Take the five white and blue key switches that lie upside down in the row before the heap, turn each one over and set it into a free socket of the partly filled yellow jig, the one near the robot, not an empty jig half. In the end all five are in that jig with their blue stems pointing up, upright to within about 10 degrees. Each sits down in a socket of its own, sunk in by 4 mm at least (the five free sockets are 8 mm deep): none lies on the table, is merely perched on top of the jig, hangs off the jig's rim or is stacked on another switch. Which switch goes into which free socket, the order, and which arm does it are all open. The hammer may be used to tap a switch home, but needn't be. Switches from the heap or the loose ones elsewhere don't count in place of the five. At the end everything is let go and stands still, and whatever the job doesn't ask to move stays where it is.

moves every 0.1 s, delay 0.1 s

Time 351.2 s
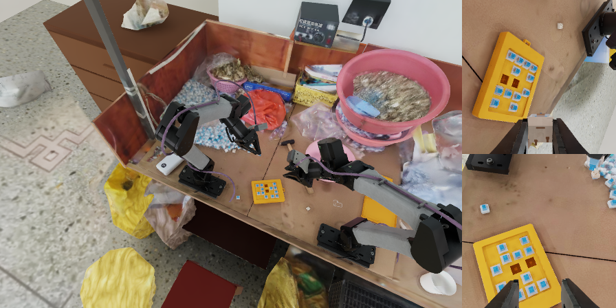C557 R553692356426561529532494594025 L529694375565557450531420449013

R506458502508504525500 L535471481481488487490
R506462502507504522500 L531474483484490488504
R504462502508503521500 L533469485484489487500
R502464501508502519500 L534467489485488487500
R504468501507502517500 L532469488486490488490
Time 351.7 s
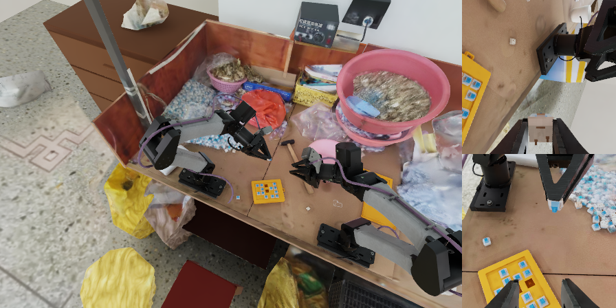C557 R557685355417543537540499592025 L538688366577540450528409469013

R503469502508502515500 L530468493488489488490
R502472501508501513500 L528470498490489488504
R501475501507500511500 L524472499492490489500
R502476501507500510500 L521474501495491490500
R501478502507500508500 L518475501497492490490
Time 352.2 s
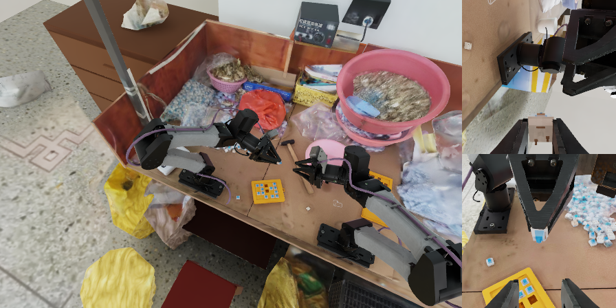C557 R559681355414532540543503590025 L544684360583527451524404486013

R501480501507500507500 L515478501498493490490
R501481501507500506500 L513481500498493491504
R501481501507501506500 L512481500498494491500
R501483501507501505500 L511481500499494491500
R500484501507501504500 L511481501499495491490
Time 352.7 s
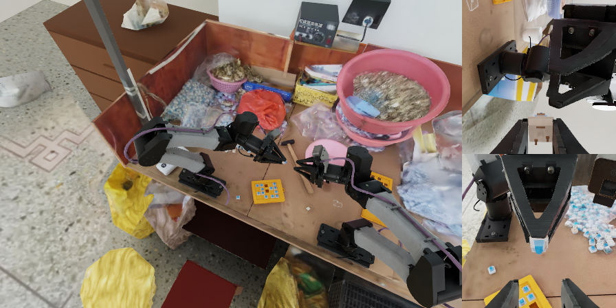C557 R559679355413527541544505590025 L548680358587520455520402494013

R500485502507500504500 L509483501500496492490
R500485502507500503500 L507485502501497493504
R501486502506500503500 L506488502501497494500
R500486502506500503500 L505490502501498495500
R500486502506500503500 L504490501502498495490
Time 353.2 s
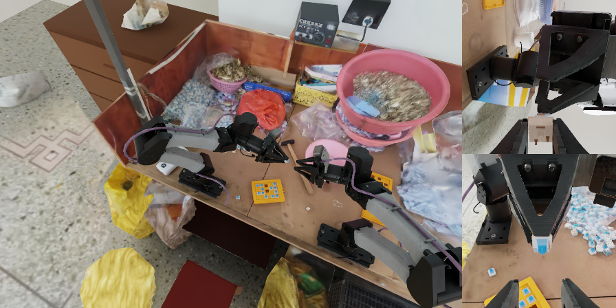C557 R559678355413527541544505590025 L550678358589517457517402496013

R500486502506500503500 L504490501502499495490
R500486502506500503500 L504490501502499495504
R500486502506500503500 L504490501502499495500
R500486502506500503500 L504490501502499495500
R500486502506500503500 L504490501502499495490
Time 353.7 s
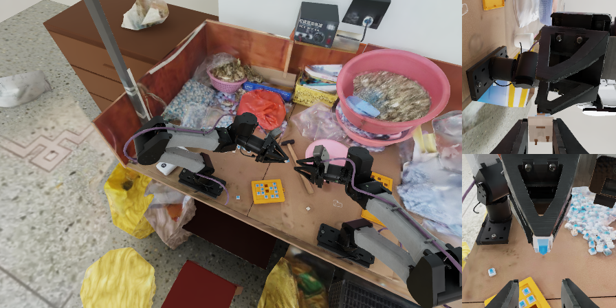C557 R559678355413526541544505590025 L550678358589517458517402497013

R501487502506500503500 L504490501502499495490
R501490501505500502500 L504490501502499495504
R501493500503500501500 L504491500502499495500
R500497500 L503493500501499496500
R500498500 L502496501501499498490
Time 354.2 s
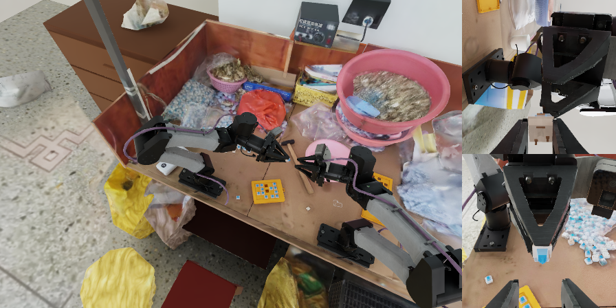C557 R559675355412523542544502590025 L550676358590515458514401496013

R500498500 L501498501
L501499501500500500504
hold
hold
L501500501500500500490
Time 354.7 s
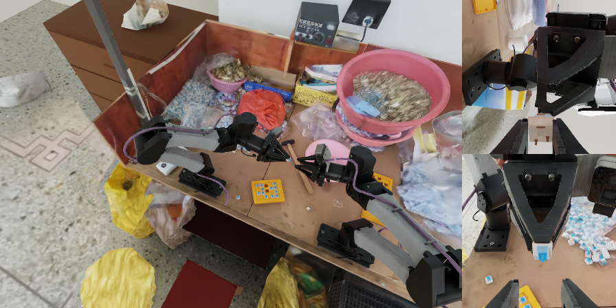C557 R559675355412523542544501590025 L551676358590514458513401495013

hold
L501499501501500500504
hold
hold
L501499501501500499490
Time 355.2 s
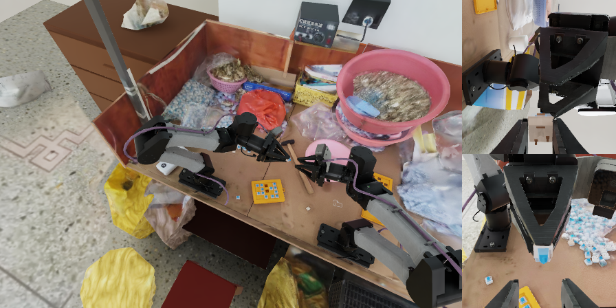C557 R559675355412522542544501590025 L551676358590514458514401496013

R496496504502501504500 L503495500499500495490
R492492506504500508500 L506491498497500491504
R490492508505501510500 L507489497495500489500
R489491508505501510500 L506488496495500489500
R493492507504501507500 L504486498497499490490
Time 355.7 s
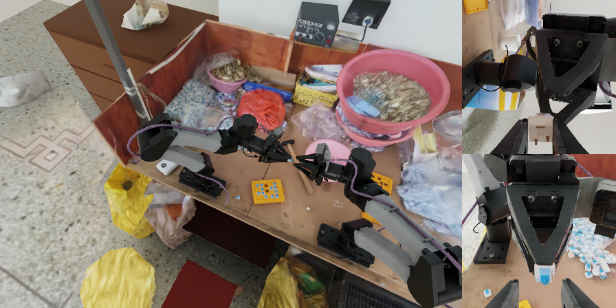C557 R557673356411515542543501590025 L552676358590508457509400499013

R497492506504502505500 L502487499499499493490
R500494505502502503500 L501491500499499495504
R500498503 L500496500
R500502502
R500504502 L500501499499500500490
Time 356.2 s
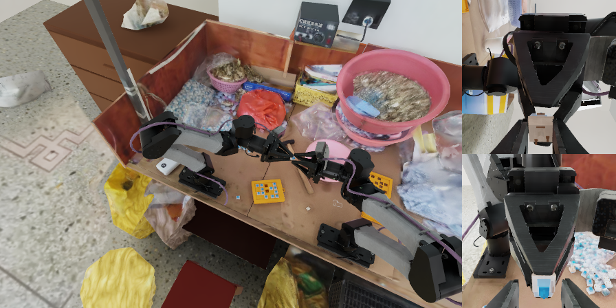C557 R556671357410508542542501591025 L553672357591501458501400500013

R500505502 L500502499
R500505502 L500503499500500500504
R500505502 L500503499
R500506502 L500503499
R500506502 L499503499500500501490
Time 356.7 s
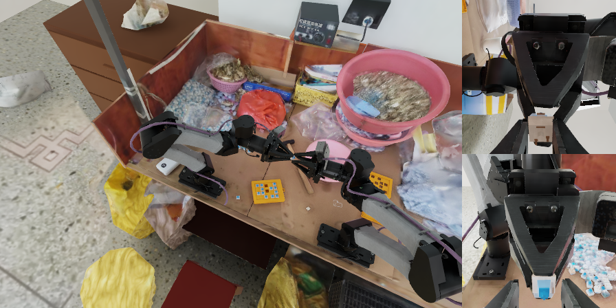C557 R556670357410508542542500591025 L553671357591500458501400500013

R500506502 L499503499
R500506502 L499503500500500501504
R500506502 L499503500
R500505502 L499503500
R500503501 L499503500500500501490
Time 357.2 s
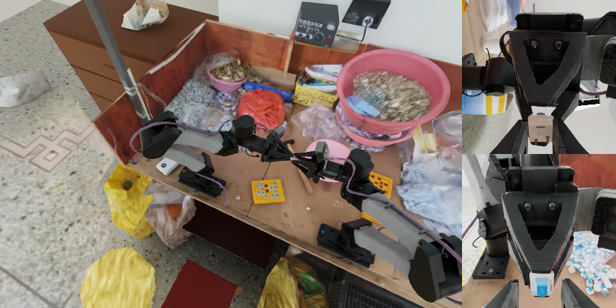C557 R556671357410508543543501590025 L553671357591500458501400500013

L499503500
L499503500500500501504
L500503500
L500502500
L500501500500500500490
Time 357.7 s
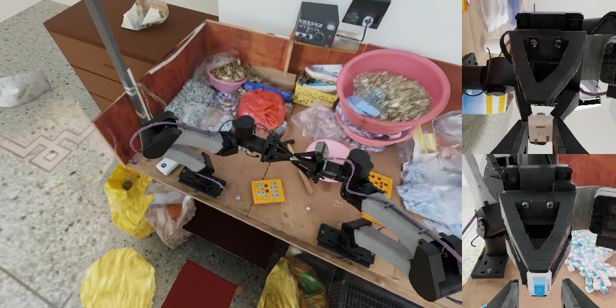C557 R556672358410509543544501590025 L553672357591501458501400500013

hold
L500501500500500500504
hold
hold
R500500500500500500485 L500500500500500500490
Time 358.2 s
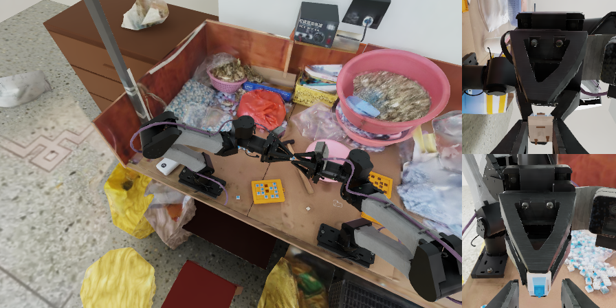C557 R556672358410509543544501590025 L553672357591501458501400501013

R500500500500500500485
R500500500500500500492 L500500500500500500504
hold
hold
L500500500500500500490
